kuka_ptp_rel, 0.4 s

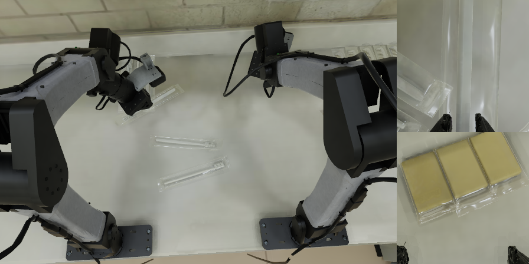R joints 9 108 62 -9 19 25, 452 -213 57, 58 -24 -78, -38 -93 0, 62. L joints -5 101 66 -44 20 49, 346 141 72, 15 -37 -92, -84 -54 8, 17. Camera -12 7 702, 39 0 -92, -5 -100 -2

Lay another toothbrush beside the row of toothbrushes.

R: PTP_REL {A1 -0.81, A2 -4.34, A3 -3.62, A4 -5.64, A5 3.53, A6 8.43}
L: PTP_REL {A1 1.91, A2 0.40, A3 0.31, A4 2.01, A5 -2.47, A6 -7.92}
L: GRIP(0.0)
